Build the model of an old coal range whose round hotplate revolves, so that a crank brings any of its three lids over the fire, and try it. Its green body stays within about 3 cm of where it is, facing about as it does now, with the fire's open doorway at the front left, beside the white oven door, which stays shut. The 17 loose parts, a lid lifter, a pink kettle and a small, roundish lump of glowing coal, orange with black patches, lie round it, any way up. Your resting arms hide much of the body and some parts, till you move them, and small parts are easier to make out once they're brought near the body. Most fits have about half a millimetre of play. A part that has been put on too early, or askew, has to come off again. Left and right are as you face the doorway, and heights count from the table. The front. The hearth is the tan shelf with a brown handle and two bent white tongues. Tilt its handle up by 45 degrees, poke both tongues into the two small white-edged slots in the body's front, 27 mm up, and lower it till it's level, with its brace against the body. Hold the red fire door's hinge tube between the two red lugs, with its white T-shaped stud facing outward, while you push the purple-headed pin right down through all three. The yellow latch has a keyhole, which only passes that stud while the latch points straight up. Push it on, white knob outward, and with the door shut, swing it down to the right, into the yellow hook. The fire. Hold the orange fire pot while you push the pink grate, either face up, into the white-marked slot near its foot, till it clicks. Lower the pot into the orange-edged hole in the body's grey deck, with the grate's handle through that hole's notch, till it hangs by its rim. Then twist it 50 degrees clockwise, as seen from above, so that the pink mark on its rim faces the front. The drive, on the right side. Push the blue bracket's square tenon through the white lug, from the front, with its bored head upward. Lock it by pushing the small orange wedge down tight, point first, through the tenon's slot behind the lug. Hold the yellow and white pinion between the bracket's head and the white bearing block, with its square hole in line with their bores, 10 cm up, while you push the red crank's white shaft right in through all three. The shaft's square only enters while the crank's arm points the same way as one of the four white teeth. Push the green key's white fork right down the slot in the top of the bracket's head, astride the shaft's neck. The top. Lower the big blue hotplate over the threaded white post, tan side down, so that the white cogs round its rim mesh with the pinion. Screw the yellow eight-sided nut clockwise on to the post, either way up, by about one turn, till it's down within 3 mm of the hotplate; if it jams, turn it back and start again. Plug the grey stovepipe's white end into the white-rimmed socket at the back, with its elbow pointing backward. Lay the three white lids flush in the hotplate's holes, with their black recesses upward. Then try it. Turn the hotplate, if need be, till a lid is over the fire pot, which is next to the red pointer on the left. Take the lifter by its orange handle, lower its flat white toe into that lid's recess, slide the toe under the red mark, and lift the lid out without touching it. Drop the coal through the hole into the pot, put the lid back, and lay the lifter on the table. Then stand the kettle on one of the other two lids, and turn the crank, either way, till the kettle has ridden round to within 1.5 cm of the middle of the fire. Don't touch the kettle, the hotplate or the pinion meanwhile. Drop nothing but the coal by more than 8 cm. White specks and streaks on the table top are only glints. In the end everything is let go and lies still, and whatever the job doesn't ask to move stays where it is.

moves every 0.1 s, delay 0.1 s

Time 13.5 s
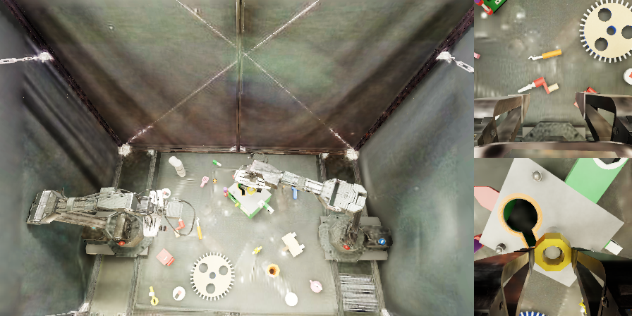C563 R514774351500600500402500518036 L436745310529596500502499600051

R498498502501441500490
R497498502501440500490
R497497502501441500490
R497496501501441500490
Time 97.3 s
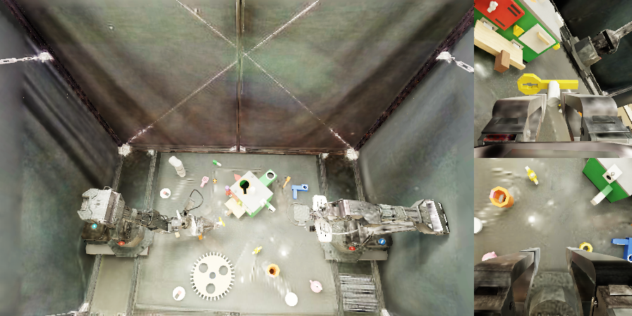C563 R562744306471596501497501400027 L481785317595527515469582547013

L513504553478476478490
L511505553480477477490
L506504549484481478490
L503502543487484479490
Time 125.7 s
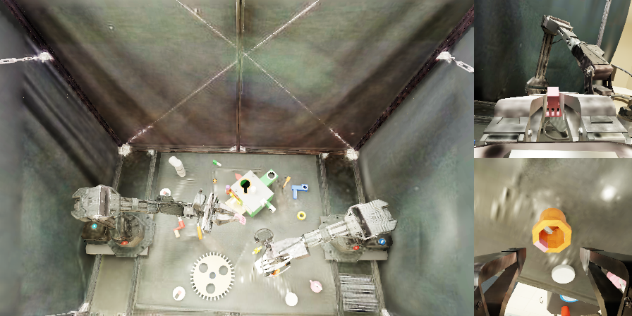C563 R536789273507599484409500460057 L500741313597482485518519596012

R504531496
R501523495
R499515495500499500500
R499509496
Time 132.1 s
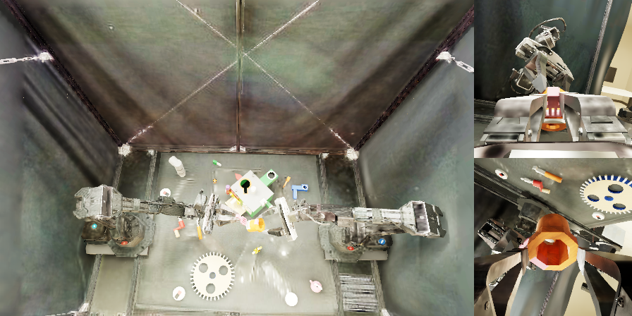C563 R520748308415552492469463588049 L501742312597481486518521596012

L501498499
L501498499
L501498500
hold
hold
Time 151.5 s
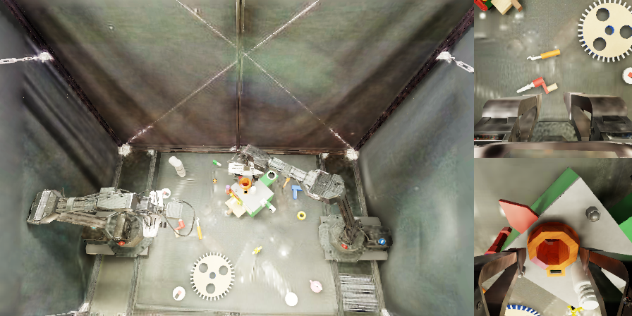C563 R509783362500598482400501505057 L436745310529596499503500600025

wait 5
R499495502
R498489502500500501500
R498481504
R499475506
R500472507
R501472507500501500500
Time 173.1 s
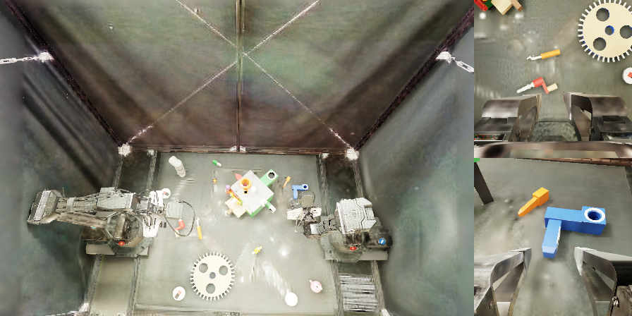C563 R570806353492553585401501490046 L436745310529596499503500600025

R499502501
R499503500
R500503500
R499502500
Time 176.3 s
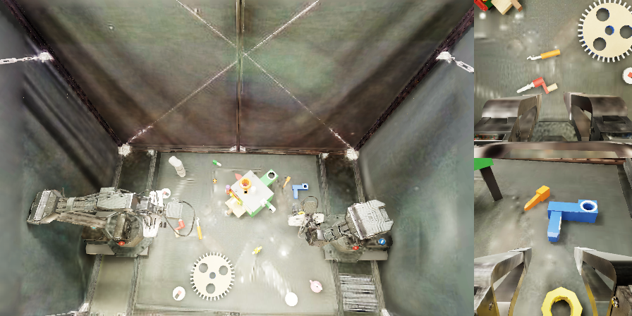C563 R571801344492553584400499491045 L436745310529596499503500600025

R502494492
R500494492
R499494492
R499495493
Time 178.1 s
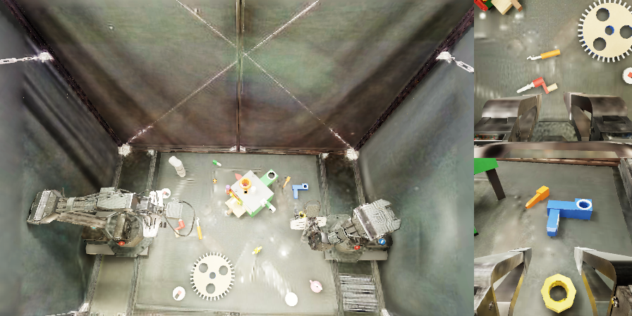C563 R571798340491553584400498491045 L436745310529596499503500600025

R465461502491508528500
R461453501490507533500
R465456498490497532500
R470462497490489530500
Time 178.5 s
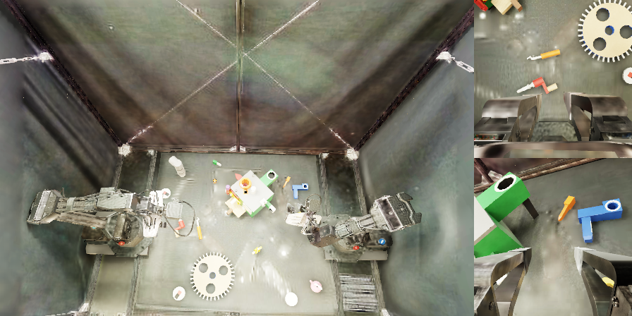C563 R559785339477557579406465499045 L436745310529596499503500600025

R473464495491480529500
R475466494493475528500
R472459491497470524500
R469453488501468520500
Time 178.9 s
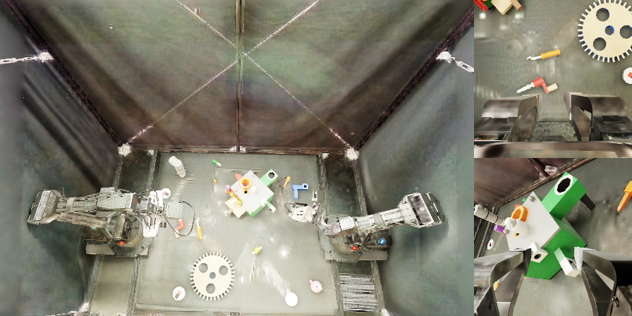C563 R549771337439549562428432484045 L436745310529596499503500600025

R470449483506465512500
R472448479510463505500
R476453479511470504500
R485465482508479500500
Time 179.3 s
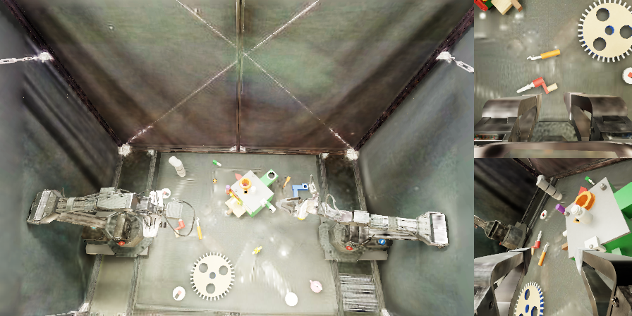C563 R539754331413535534452425454045 L436745310529596499503500600025

R494481486506486494500
R495474484512480488500
R504471478520473482500
R512471473522470479500
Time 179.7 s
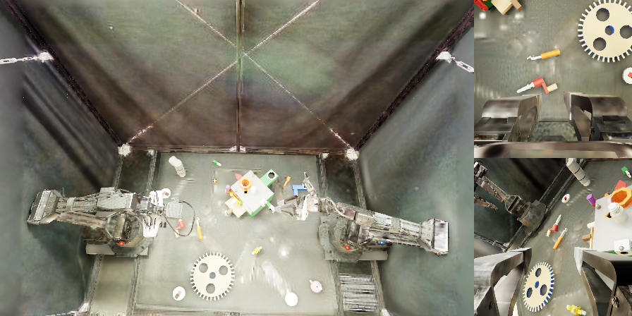C563 R536744324409538515461433436045 L436745310529596499503500600025

R522481473520473476500
R528489474518475473500
R531501478517477469500
R531508481515478467500
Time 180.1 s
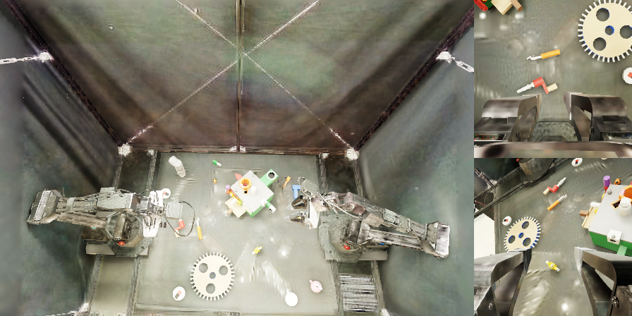C563 R544739314422563499472463411045 L436745310529596499503500600025

R530511484515480466500
R529511486515481466500
R529509487514483471500
R528508489513485475500
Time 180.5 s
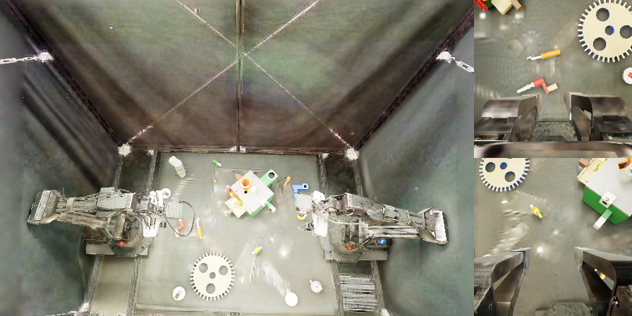C563 R556743308454589497487490401045 L436745310529596499503500600025

R517504494508491485500
R506501498503497493500
hold
R498499501
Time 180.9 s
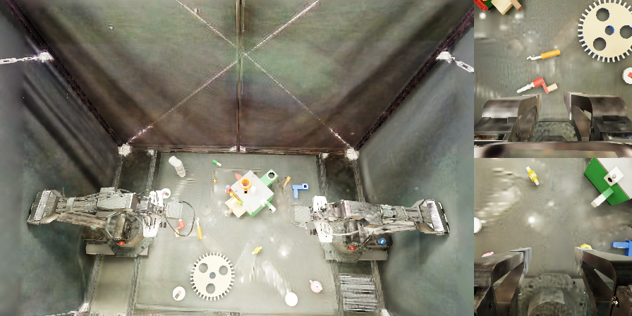C563 R562745306470595502498501400045 L436745310529596499503500600025

R498499500
R498499500
R498498500
hold
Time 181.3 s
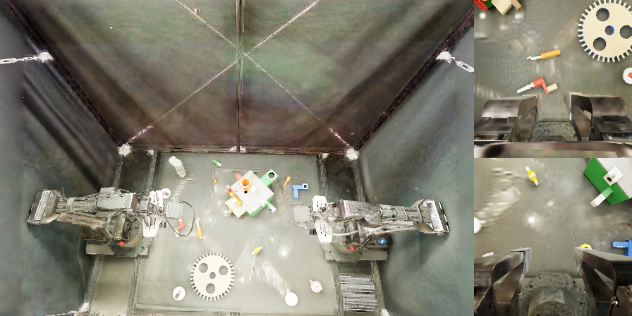C563 R562745306470595502498501400045 L436745310529596499503500600025

hold
hold
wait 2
R502514512498509496493
R504528525497519492493
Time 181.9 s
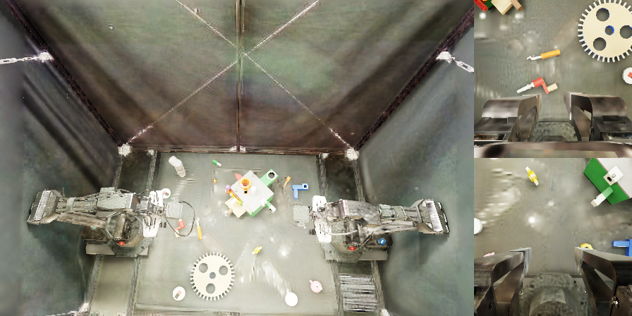C563 R561745306471596502496500400044 L436745310529596499503500600025

R507542539494529488495
R509548545493534486500
R511549548491536485500
R511550546490536485500
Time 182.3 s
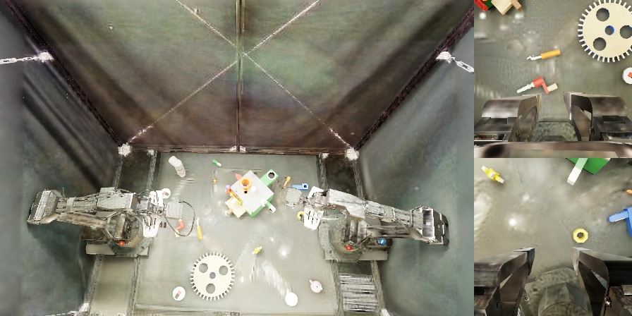C563 R563757320484599503461496408039 L436745310529596499503500600025

R510548548489536485500
R508547549488535486500
R509548549487534488500
R508547550488533489500
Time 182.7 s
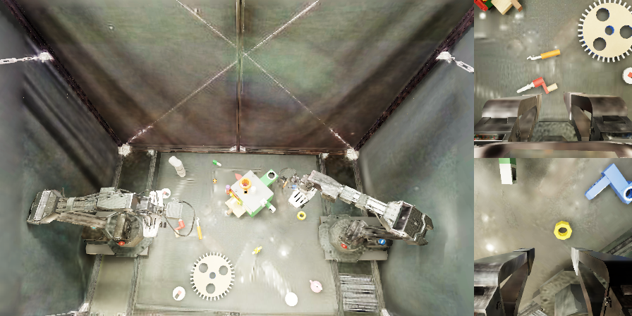C563 R566774337502600491423496436039 L436745310529596499503500600025

R508546551489531491500
R508546550490530492500
R508540544492526495500
R507534538494521496500
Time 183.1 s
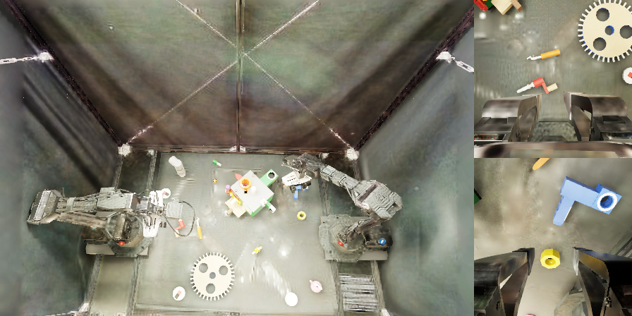C563 R569791355507597476404500471039 L436745310529596499503500600025

R504518522497512498500
R501505509500504500500
R499498501
R499497499
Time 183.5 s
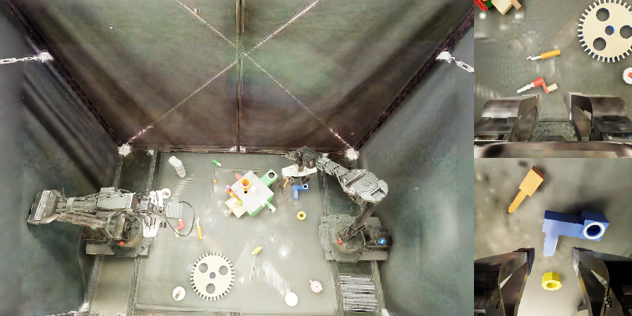C563 R570798363506595470401502486039 L436745310529596499503500600025

R500497499
R500497498
R500497498
R500496499
R500497499
R500497499
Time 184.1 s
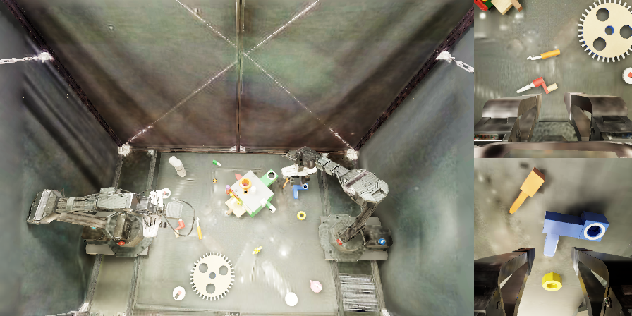C563 R570798363505596471401501486039 L436745310529596499503500600025

R500499498
R500500498
R501501498
hold
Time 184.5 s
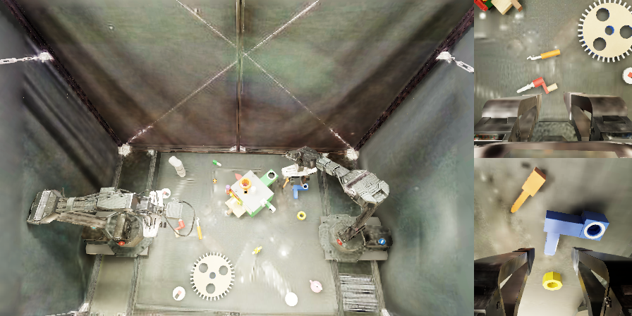C563 R570797363505596472401501486039 L436745310529596499503500600025

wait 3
R501509496499500499500
R502519491498500499500
R502526489
R501530489
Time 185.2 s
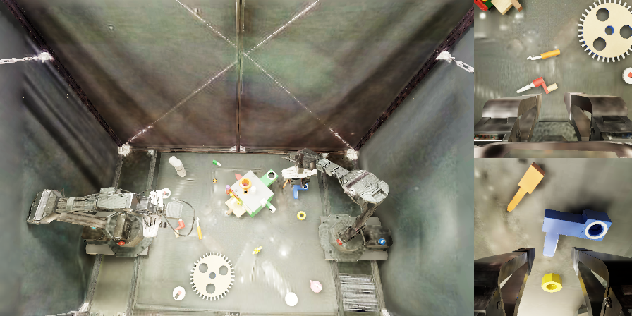C563 R570800362505596471401501486039 L436745310529596499503500600025

R500523493
R499515497500499500500
R499509499
R500506499
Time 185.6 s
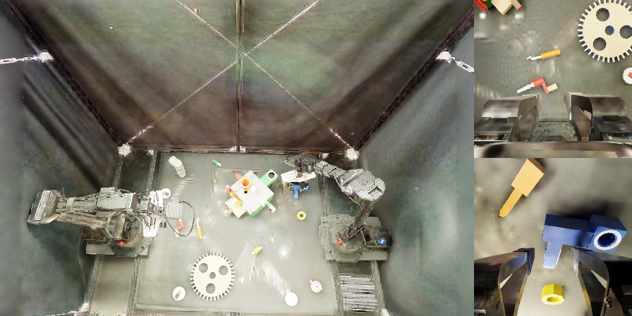C563 R570806360505596472401501486039 L436745310529596499503500600025

R501505497
R501505498
R501505498
R501505498
R500503499
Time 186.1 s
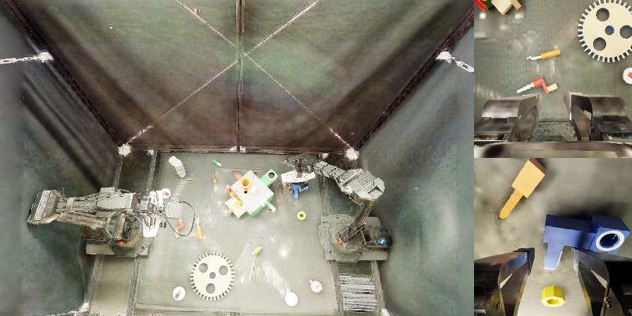C563 R570807360505596472401501486039 L436745310529596499503500600025

R501502499
hold
hold
R500501500500501500462
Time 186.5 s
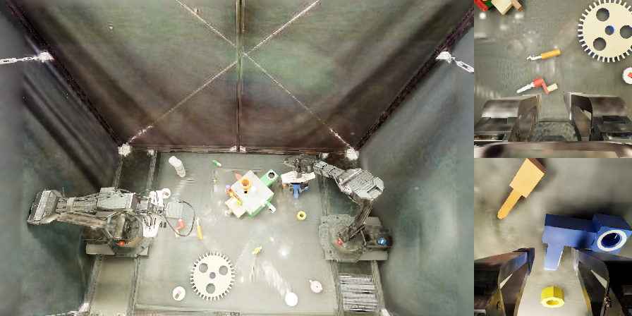C563 R570807360505596471401501485039 L436745310529596499503500600025

R500501500500501500462
R500500500500500500477
R500500500500500500486
R500500500500500500486
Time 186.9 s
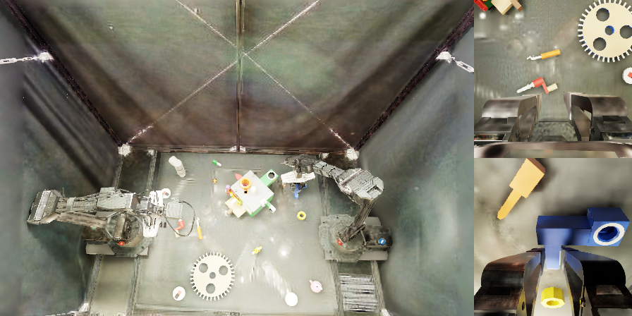C563 R570808360505596471401501485016 L436745310529596499503500600025

R500500500500500500486
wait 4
R500500500500500500523
R500500500500500500523
R500500500500500500518
hold
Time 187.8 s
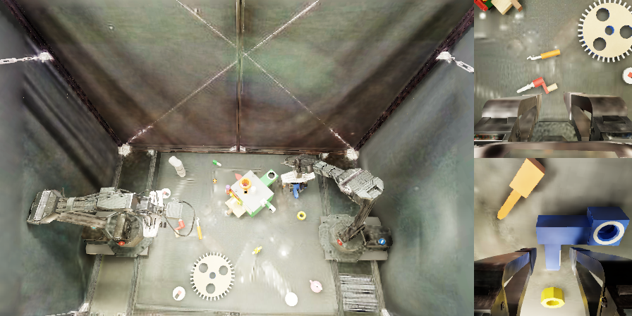C563 R570808360505596471401501485036 L436745310529596499503500600025

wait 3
R499494503501500501500
R498488506
R497475510
R495463515503500502500
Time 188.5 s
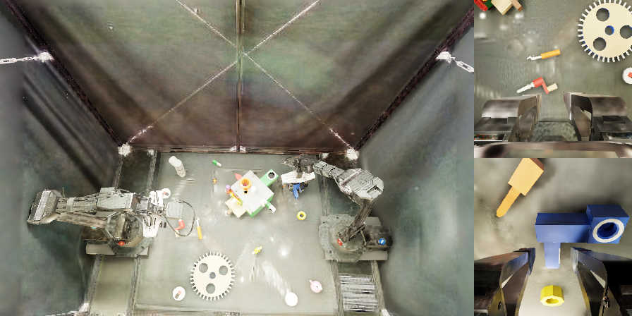C563 R570807359506595470401501485037 L436745310529596499503500600025

R496458516503501501500
R499459515502501500500
R499472512
R499483509
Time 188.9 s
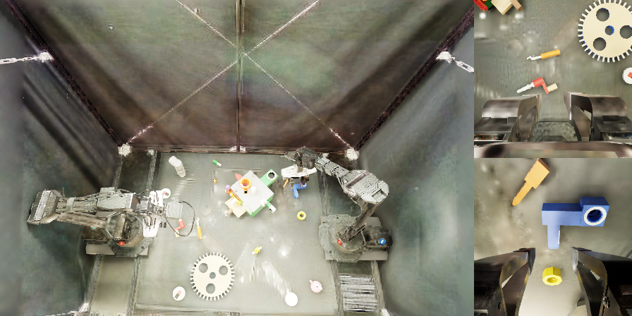C563 R569796362507595469401502484037 L436745310529596499503500600025

R498490507502502502500
R498491507503502502500
R498491507503501502500
R498492507503501502500
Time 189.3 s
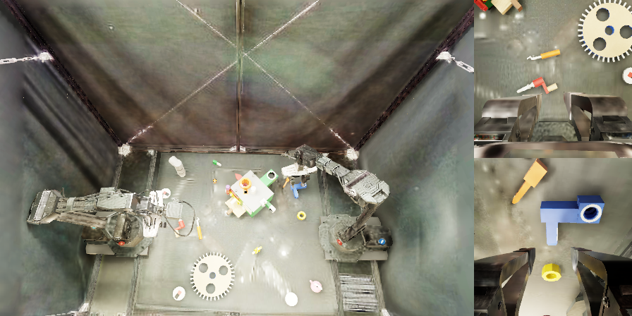C563 R570794363507595469401502484037 L436745310529596499503500600025

R498494506
R499497503
R499498501
hold
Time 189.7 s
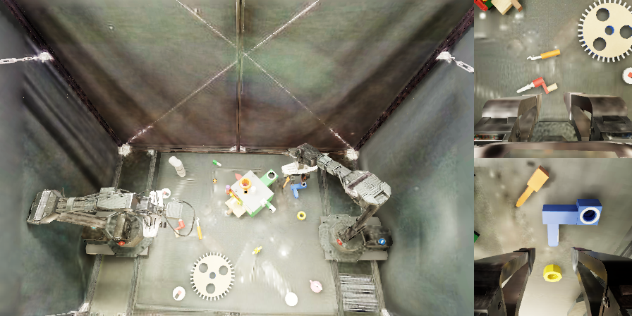C563 R569793364505596471401501485037 L436745310529596499503500600025

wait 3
R504501500497493506500
R507501500495485513500
R511503501494479521500
R513506500494476525500
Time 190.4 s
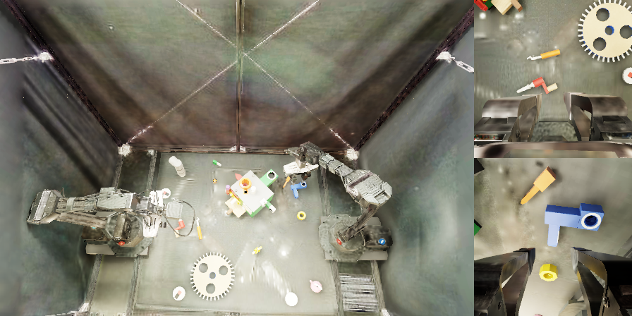C563 R570792365498595469404489473037 L436745310529596499503500600025

R514507499496475528500
R512507498498475529500
R511508498501477530500
R511509498502478531500
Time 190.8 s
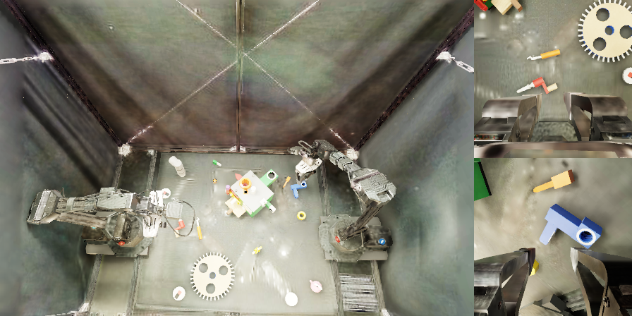C563 R574792367477590463428459444037 L436745310529596499503500600025

R511511498505479531500
R510513497507480532500
R508513496510482532500
R508514497512484532500
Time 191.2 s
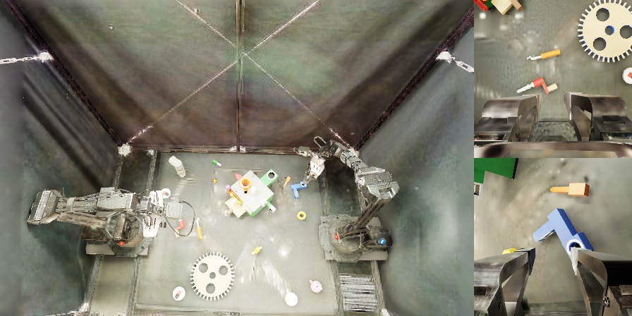C563 R578794368454581463468446422037 L436745310529596499503500600025

R506515496515486531500
R505516495517487531500
R503516495520489530500
R501516494521491529500
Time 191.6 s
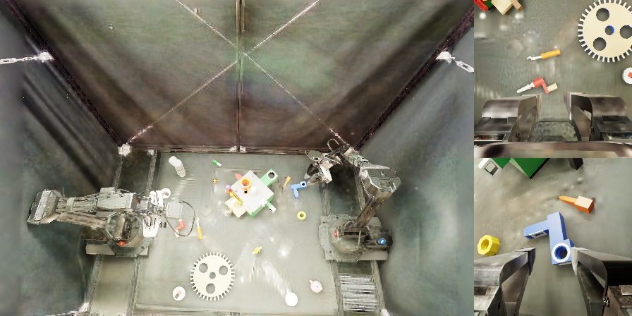C563 R581798369432567470505463407037 L436745310529596499503500600025

R500514496521493524500
R499512497519495521500
R498508495510498513500
R497506492501500506500
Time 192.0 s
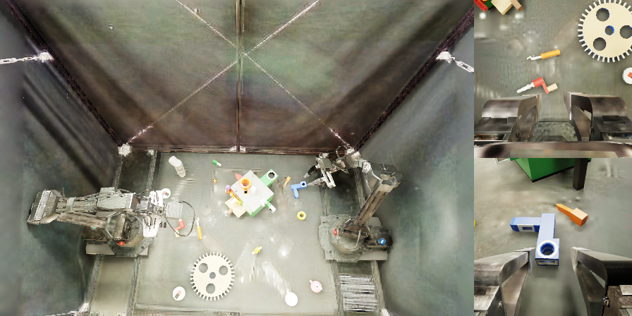C563 R583801371418554480521496402037 L436745310529596499503500600025

R496504490497500503500
R496504489496499502500
R496504490496499502500
R496504490496499502500
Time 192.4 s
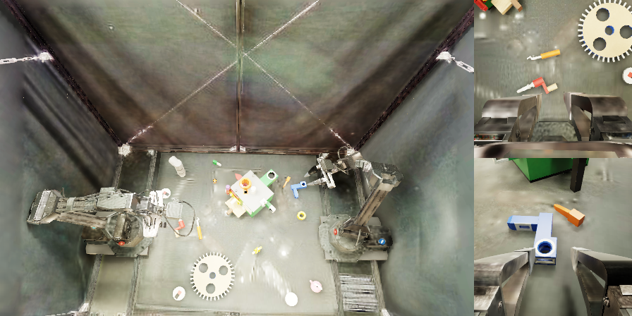C563 R583801371417552482520499402037 L436745310529596499503500600025

R497503492497499501500
R498502495
R498501497
R499500498
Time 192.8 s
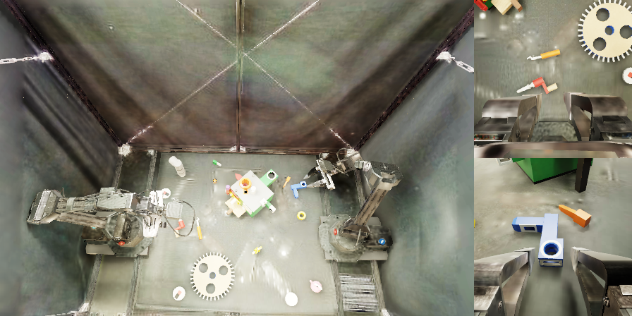C563 R582802370416551480521496402037 L436745310529596499503500600025

hold
hold
hold
R494506497
R487511493498500500500
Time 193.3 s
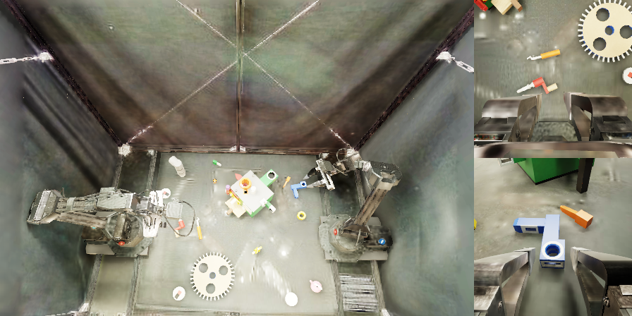C563 R582802369416551480521496402037 L436745310529596499503500600025

R481514492498499500500
R478514493499498500500
R482510497501499500500
R487505501503499500500
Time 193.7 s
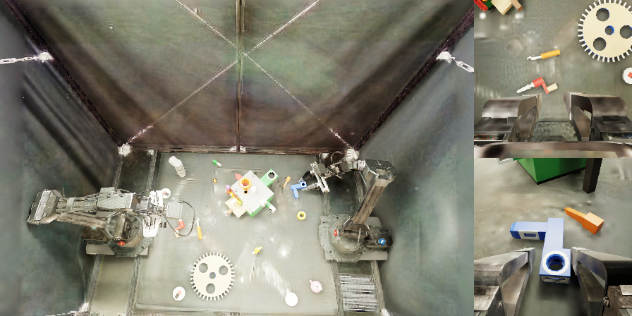C563 R576807366416550477523494403037 L436745310529596499503500600025

R494502502
R497501502
hold
hold
